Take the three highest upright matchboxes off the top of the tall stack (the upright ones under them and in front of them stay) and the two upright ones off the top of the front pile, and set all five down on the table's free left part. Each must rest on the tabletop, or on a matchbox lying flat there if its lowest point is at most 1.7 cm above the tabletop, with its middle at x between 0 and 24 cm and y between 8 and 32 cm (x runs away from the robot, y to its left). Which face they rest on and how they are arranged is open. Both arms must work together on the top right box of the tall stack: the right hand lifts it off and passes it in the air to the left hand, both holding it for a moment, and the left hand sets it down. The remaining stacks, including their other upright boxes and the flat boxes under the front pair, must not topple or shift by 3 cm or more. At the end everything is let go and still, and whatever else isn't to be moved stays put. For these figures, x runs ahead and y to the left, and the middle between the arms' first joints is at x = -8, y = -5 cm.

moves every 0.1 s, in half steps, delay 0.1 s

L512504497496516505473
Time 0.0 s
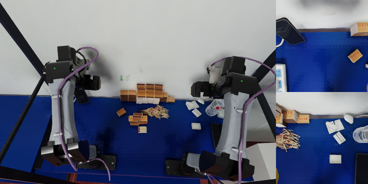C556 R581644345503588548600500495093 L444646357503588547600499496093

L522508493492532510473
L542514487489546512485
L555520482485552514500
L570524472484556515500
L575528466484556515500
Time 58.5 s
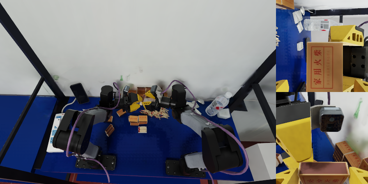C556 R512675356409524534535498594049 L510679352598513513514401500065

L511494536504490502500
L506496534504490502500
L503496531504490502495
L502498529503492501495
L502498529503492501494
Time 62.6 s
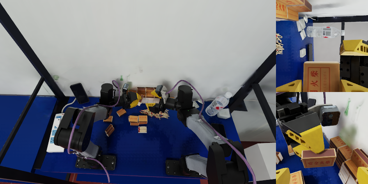C556 R520670353415529544546500589068 L507678357597517519518402498035

R592492488462546482500 L414512462508496550500
R569490493471534485500 L431538459495496541500
R567486490474534486500 L430552450490496544500
R573482489471536485500 L424550449494496547500
R564480492478532488500 L434532459499496539500
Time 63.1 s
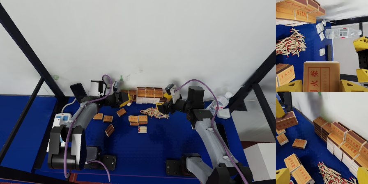C556 R534668350431546556567510574068 L493677354589537525540409492035

R567470490480534487500 L430528457503496541500
R570472486476536485500 L426530452503498546500
R562474489480530487500 L436526460502496539500
R567468490480534487500 L432526458503496541500
R572472487475536487500 L429532455503496546500
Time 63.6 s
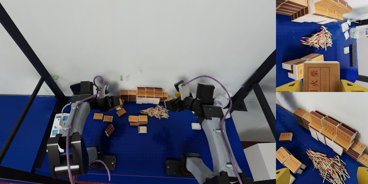C556 R546663350447558562581511558068 L480680350577556530561421490035

R563474488479532490500 L436526463500496538500
R567472490476534489500 L432530461503496541500
R571478488472538490500 L428534458502496544500
R561482492475534490500 L438530463502496537500
R565476489475536490500 L437538457500496540500
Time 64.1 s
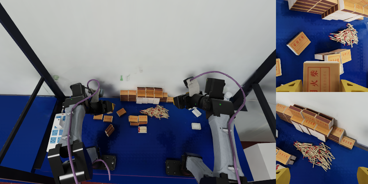C556 R558657348465569564591509540068 L467684346560570538578439488035

R570474486472540490500 L432550453499496543500
R563478491476536492500 L443550456497496535500
R568474487476538489500 L442560454496496538500
R570474483472540490500 L439570456495494541500
R562476486475534490500 L446562461497494535500
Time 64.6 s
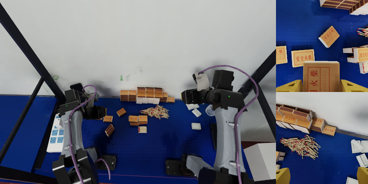C556 R568651347482578560598506521068 L456689341542580542590459488035

R565470487476538489500 L446566471502494539500
R568472480471542488500 L444572479505494544500
R560474483475536490500 L452566481503494538500
R544488484482526495500 L455570489504492540500
R525506479487516499500 L457566496507490541500
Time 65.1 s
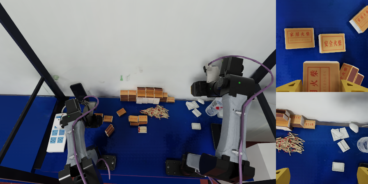C556 R578644348499585553600500502068 L448700336523587544597480489035

R516508485490512499500 L462570496509490540500
R512504492493510500500 L469548501507490529500
R511502495496508500500 L473538506506488520500
R509500496496506500500 L478536507505488511500
R509498499 L484542501502490506500
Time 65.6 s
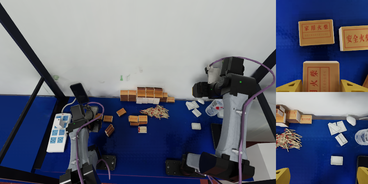C556 R579645345501587549600500498068 L444709335508588547599497489035

R507498500 L487540499500490504500
R506498501 L487534499502490503500
L489534498499490503500
L490534495499492503500
L490534495498492501500
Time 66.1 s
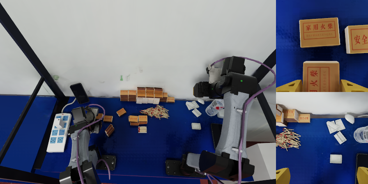C556 R581644345502588548600500496068 L443713336506587549599499489035

L491532494498492501500
L491524494498492501500
L493520493499492503500
L493518493498492501500
L494518490498492501500
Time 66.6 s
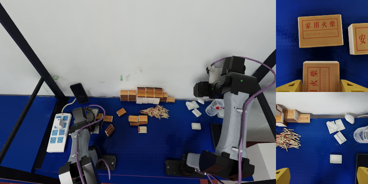C556 R581644345502588548600500496068 L443715336506587549599499489035

L494518490498492501519
L494518490498492501519
L495514492498492501511
L493506497498494501500
L496500500
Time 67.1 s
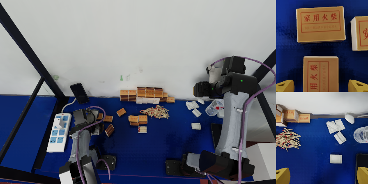C556 R581644345502588548600500496068 L443718335505588548600499491053

hold
hold
hold
hold
hold
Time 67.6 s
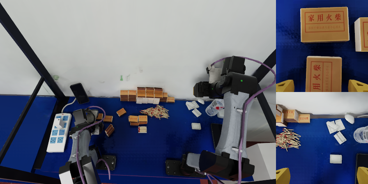C556 R581644345502588548600500496068 L442718335504588548600499493053

L502482499
L502464499
L504432500
L506406501
L514384496
L525378484493500497500
L536378475490502495500
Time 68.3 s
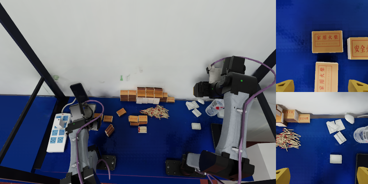C556 R581644345502588548600500496068 L442702338502585552600502493053

L540380470488500496500
L544384465485498495500
L546386464483496496500
L529426467484494498500
L511470469484492498500
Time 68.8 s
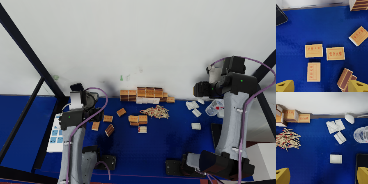C556 R581644345502588548600500496068 L450675338505583555599501489053

L498508471483492499500
L496508479486496500500
L499504487491498501500
L499500491493498500500
L498496494
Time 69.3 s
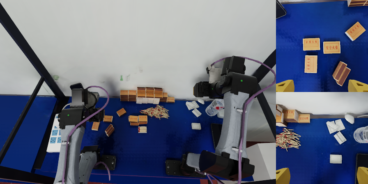C556 R581644345502588548600500496068 L451674334504587550600499492053

L499494498
L500494500
L501496502
hold
hold
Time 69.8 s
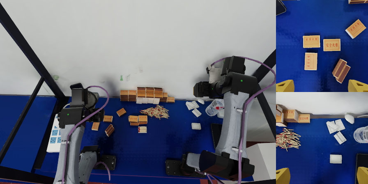C556 R581644345502588548600500496068 L451674334504587548600499493053

hold
hold
hold
hold
hold
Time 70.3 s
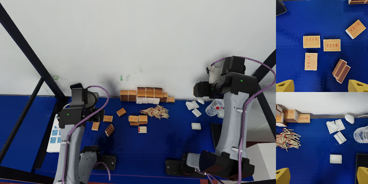C556 R581644345502588548600500496068 L451673334504587548600499493053

hold
hold
hold
hold
hold
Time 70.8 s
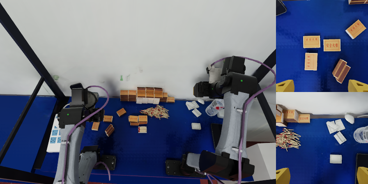C556 R581644345502588548600500496068 L451673334504587548600499493053

done
